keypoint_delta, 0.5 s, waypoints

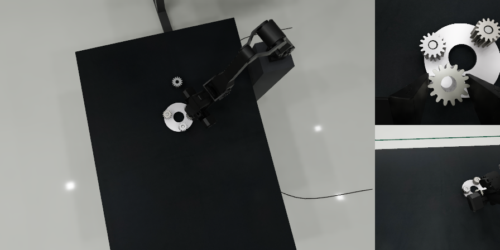R 23 1116 224, -44 84 -31, -57 0 82, 37. Camera 1185, 0 99 16, 100 0 0

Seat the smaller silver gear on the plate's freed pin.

R485500542466497540512497481
